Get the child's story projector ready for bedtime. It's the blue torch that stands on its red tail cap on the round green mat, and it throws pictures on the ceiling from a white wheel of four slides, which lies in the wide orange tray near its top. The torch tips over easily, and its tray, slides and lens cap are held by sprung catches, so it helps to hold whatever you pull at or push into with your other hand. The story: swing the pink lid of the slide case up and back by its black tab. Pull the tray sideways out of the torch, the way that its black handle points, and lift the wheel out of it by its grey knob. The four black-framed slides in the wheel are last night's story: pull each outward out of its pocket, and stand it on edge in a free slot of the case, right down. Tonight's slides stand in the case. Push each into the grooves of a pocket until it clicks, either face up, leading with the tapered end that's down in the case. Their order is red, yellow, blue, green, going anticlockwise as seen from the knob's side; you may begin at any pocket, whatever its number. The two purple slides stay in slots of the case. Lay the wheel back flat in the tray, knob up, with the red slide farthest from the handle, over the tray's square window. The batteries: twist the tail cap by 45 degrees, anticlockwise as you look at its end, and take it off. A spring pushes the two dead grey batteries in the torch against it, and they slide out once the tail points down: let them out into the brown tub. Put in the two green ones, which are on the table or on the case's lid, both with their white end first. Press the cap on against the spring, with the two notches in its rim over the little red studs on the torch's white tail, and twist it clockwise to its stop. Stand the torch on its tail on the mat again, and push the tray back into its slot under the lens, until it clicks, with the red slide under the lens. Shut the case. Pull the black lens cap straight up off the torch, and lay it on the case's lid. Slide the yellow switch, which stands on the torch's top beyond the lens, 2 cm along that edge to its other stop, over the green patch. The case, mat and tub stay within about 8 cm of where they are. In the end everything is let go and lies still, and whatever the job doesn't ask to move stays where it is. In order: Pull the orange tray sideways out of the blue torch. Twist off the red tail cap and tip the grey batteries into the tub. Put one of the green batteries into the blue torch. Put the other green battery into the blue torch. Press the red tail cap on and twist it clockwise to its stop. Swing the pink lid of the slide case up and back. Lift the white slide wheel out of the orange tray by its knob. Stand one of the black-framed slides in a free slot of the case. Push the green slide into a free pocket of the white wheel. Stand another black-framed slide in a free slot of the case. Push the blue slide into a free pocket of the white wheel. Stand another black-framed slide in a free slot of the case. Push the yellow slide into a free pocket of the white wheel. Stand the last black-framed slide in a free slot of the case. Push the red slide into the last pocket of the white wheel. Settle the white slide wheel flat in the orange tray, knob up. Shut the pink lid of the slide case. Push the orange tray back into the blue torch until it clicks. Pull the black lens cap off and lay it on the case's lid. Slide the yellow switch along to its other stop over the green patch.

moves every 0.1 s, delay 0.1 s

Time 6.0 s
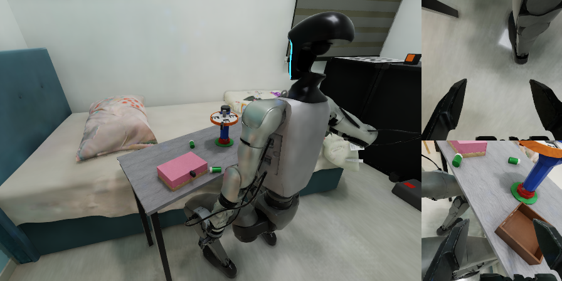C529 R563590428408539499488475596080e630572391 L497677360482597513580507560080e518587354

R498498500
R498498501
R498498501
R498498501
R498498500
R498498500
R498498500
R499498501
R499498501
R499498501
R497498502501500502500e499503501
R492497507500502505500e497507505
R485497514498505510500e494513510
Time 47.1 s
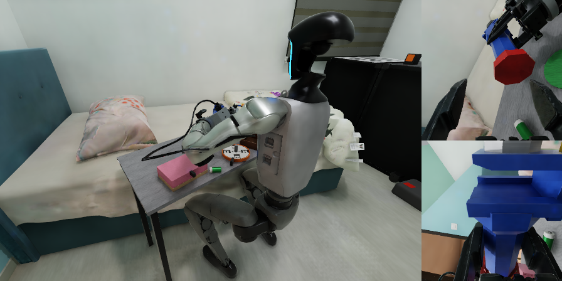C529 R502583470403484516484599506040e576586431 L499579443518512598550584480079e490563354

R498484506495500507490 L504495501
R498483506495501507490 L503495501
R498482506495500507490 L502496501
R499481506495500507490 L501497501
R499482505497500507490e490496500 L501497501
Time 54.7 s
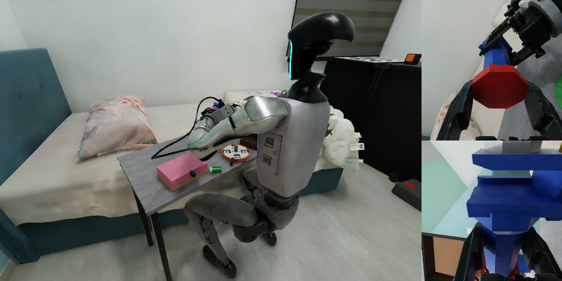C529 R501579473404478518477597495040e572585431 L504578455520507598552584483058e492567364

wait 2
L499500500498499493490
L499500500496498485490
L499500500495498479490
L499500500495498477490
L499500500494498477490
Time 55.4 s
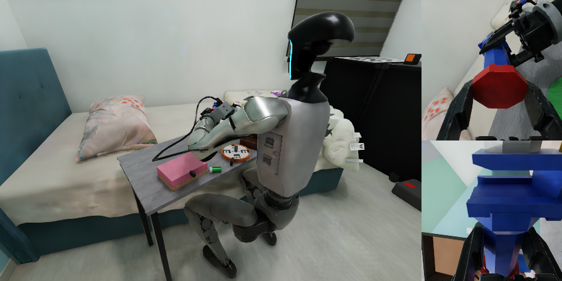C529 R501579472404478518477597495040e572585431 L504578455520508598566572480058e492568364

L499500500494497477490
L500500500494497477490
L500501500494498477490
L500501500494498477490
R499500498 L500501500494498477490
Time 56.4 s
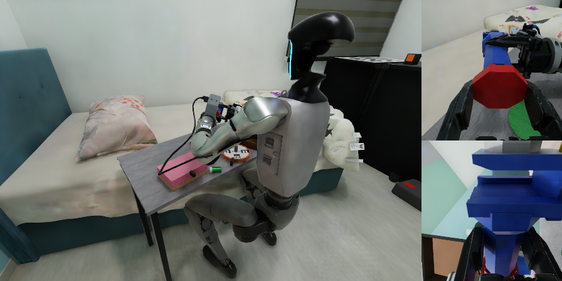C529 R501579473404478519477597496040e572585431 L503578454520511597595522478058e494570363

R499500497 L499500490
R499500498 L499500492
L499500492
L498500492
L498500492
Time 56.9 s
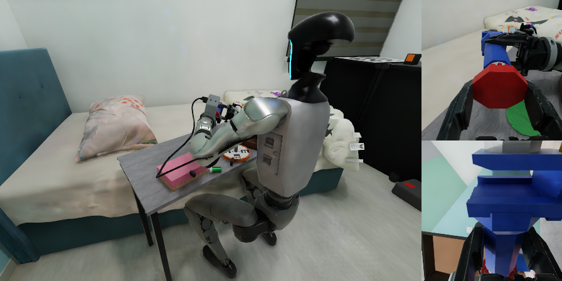C529 R501578472404478517477597496040e572585431 L503577451520511597595522478058e494570360

L499500492
L500500493
R499502500 L501497493
L501496494
L501496495
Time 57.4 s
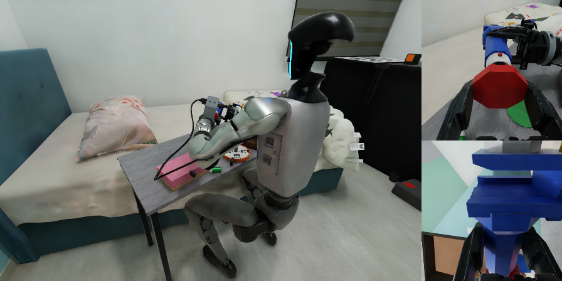C529 R501578472404477518476597496040e572585431 L502578448519512597595521479058e493570357

L502496495
L502496495
L502495495
L502495496
L502496496
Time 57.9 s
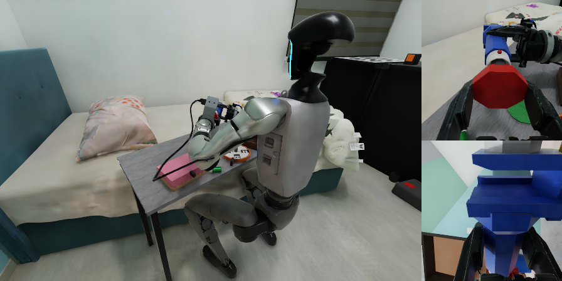C529 R501578472404478518476597495040e572585431 L501578446519513597595521479058e493569355

L503496497
L502496497
L502496497
L502496496
L502496496
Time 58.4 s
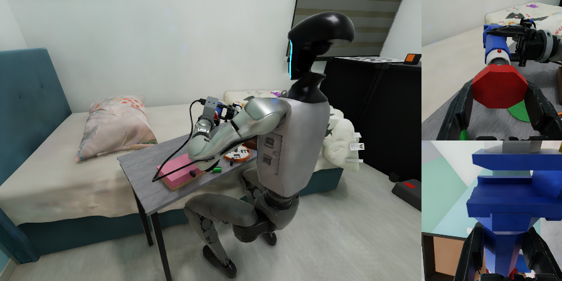C529 R501578472404478518476597495040e572585431 L501578446519513597595521479058e493569354

L502496496
L502496496
L502496496
L502496496
L503496497
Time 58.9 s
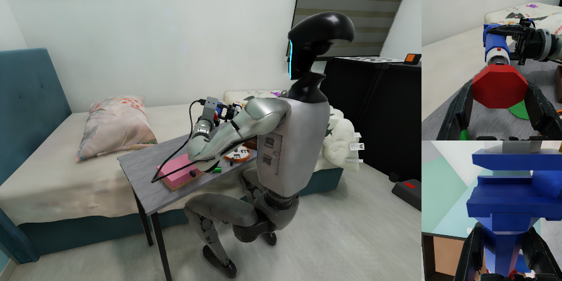C529 R501578472404478518476597496040e572585431 L501578444519513597595521479058e493569353

L503496498
L503496499
L502497499
L502497499
L502497499
L502497499
L502497499
L502497499
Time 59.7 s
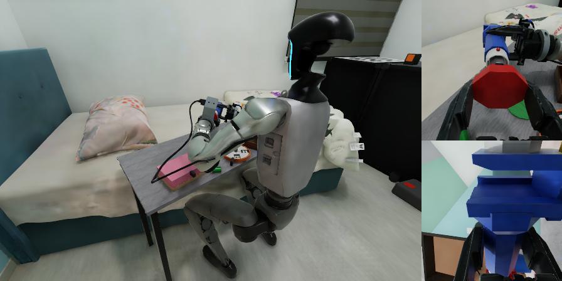C529 R501578472404478518476597495040e572585431 L501578444519512597595521479058e493569353

L501498499
hold
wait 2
R502499502500501500490e501502498
R506495505500504502490e502504496
R513490510502508504490e504508493
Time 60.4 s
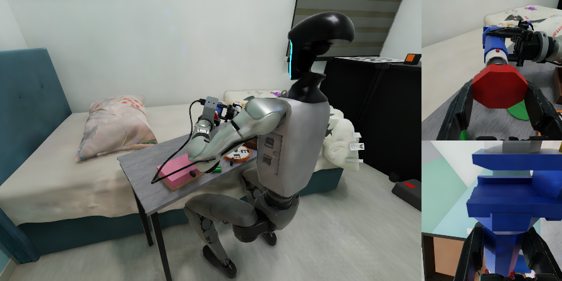C529 R502578473405478520476597496040e573586430 L501577444520511597595520478058e493569353

R522483515503512508490e506511491
R531478520504516510490e508512489
R541475522504519511490e510514486
R550472523505522511490e511514484
R558471521506524511490e512514482
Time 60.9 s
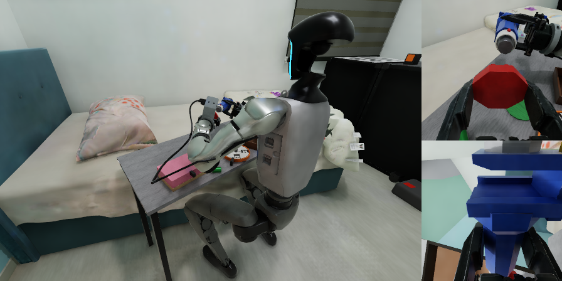C529 R516572481415465540465593507040e576591425 L501577444520511597595520478058e493569353

R565471518507525510490e512513481
R568472512507525508490e513512480
R568473507507524507490e513511480
R565475501507522506490e513509481
R558478496506520504490e511508482
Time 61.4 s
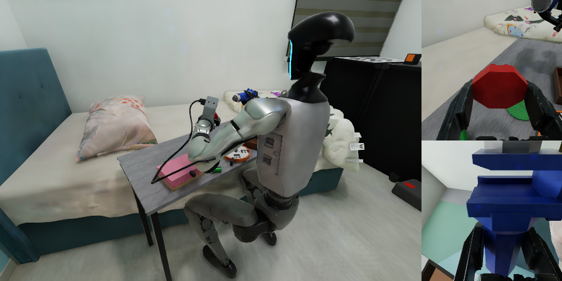C529 R545561487440451564460587529040e581596416 L501577444520511597595520478058e493569353

R548482493505517502490e510506484
R536485492504513501490e508504488
R522491494503508500490e506503492
R509497496501503499490e504501496
R501501498
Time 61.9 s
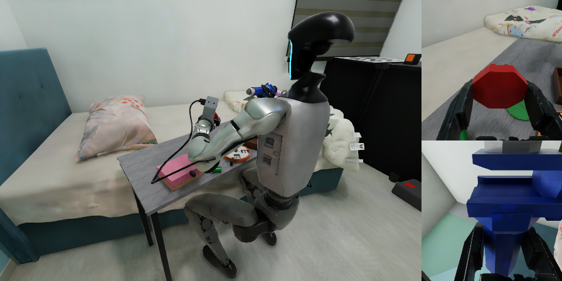C529 R561554484455445571464583542040e584598411 L501577444520511597595520478058e493569353

R498503499
R497504499
R497504499
R497504499
R497503499
R497503499
R497502500
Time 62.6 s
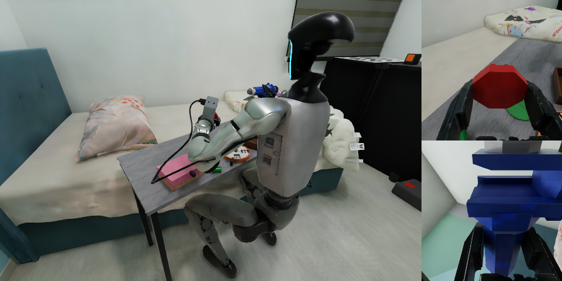C529 R561555484455446571464584541040e585598411 L501577444520511597595520478058e493569353

R497502500
R497502500
R497502500
R497502499
R497502500
R497502500
R498503500e502500499
R498506499499501498490e505501496
R500511498497503497490e510502492
R501515497496504496490e514503488
R502517495495506495490e518502486
R503520493494507495490e521502483
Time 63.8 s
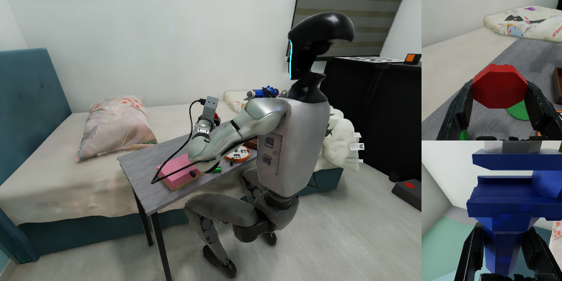C529 R562560483457451576468587538040e589599407 L501577444520511597595520478058e493569353

R505523490493508495490e524500479
R508525487493508495490e525498478
R510527483492509495490e527496476
R513528480490510496490e527493474
R516529478489511496490e526491474
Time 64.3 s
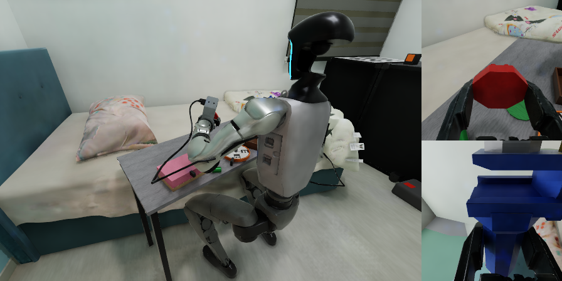C529 R565572477464466587478593528040e599598397 L501577444520511597595520478058e493569353

R518529476489511497490e525489475
R521528475488511497490e524486476
R522526474488511496490e522485477
R524523474489511496490e520484479
R523520476490510496490e517485482
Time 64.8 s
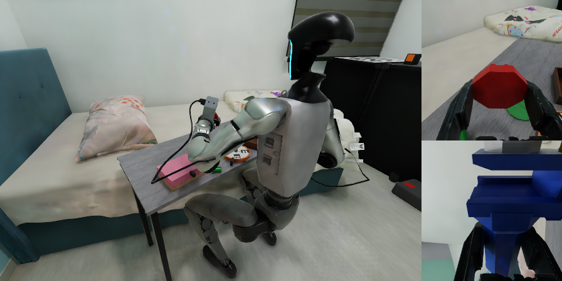C529 R574586467478486596483598510040e609593387 L501577444520511597595520478058e493569353

R521516479492509496490e514486485
R517512483493507496490e510489489
R512507488496505496490e507492492
R507502493499502496490e504495496
R504499496501501496490
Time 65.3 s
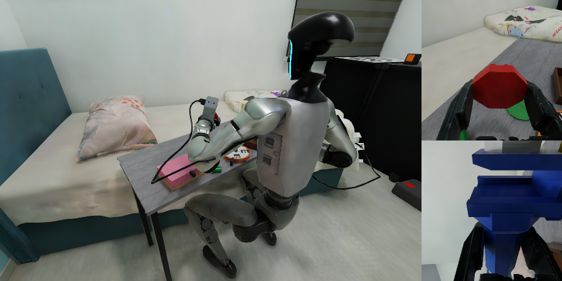C529 R580591461487497599484599501040e613589382 L501577444520511597595520478058e493569353

R503498497502500496490
R503498498502500496490
R503498498502500496490
R503499498501500496490
R503499498501500496490
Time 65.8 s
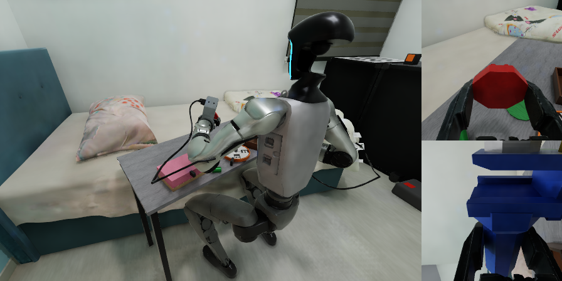C529 R580591460486497599484599501040e613589382 L501577444520511597595520478058e493569353

R503499498501500496490
R503499498501500496490
R503499498501500496490
R502498499502500496490
R501497499502500497490
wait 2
